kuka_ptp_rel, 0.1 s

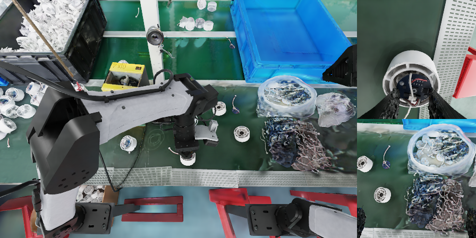R joints -13 77 100 -84 -7 -12, 277 -348 319, 48 2 -88, 2 -100 -1, 94. L joints -52 127 99 -74 20 33, 189 -21 49, -38 -6 -92, -92 -10 38, 29. Camera 52 -2 565, 45 1 -89, 1 -100 -1

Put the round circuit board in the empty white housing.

L: PTP_REL {A1 0.13, A2 -0.41, A3 -0.47, A4 0.34, A5 0.24, A6 0.19}
L: GRIP(39.0)
